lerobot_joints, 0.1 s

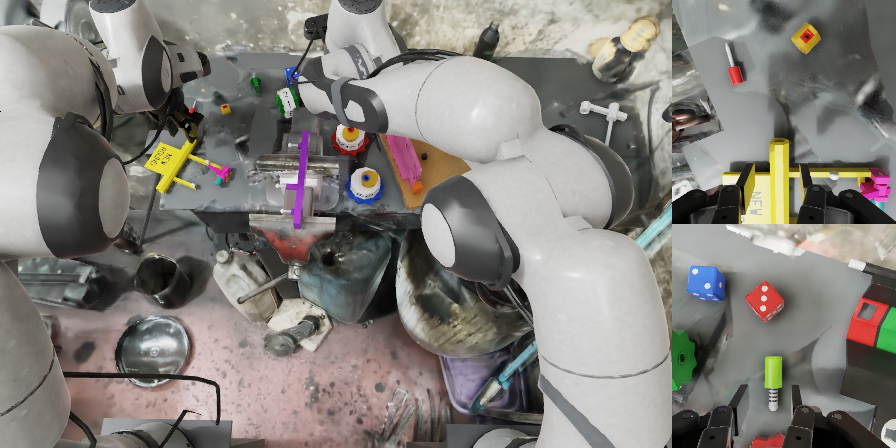R joints 20 54 3 -74 -5 143 6, 757 -1 63, 25 9 -96, 31 -95 0, 39. L joints -7 34 11 -106 -9 139 30, 645 331 61, 0 -1 -100, -38 -92 1, 41. Camera 72 -2 922, 39 0 -92, 2 -100 1
{"right_j1.pos": 19.6, "right_j2.pos": 54.0, "right_j3.pos": 3.3, "right_j4.pos": -73.8, "right_j5.pos": -5.1, "right_j6.pos": 142.6, "right_j7.pos": 5.6, "right_grip.pos": 44, "left_j1.pos": -7.5, "left_j2.pos": 34.2, "left_j3.pos": 10.6, "left_j4.pos": -105.6, "left_j5.pos": -9.4, "left_j6.pos": 138.7, "left_j7.pos": 29.9, "left_grip.pos": 47}

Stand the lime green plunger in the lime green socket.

{"right_j1.pos": 19.7, "right_j2.pos": 54.4, "right_j3.pos": 3.3, "right_j4.pos": -73.7, "right_j5.pos": -5.2, "right_j6.pos": 142.7, "right_j7.pos": 5.5, "right_grip.pos": 44, "left_j1.pos": -7.5, "left_j2.pos": 34.2, "left_j3.pos": 10.6, "left_j4.pos": -105.6, "left_j5.pos": -9.4, "left_j6.pos": 138.7, "left_j7.pos": 29.9, "left_grip.pos": 46}
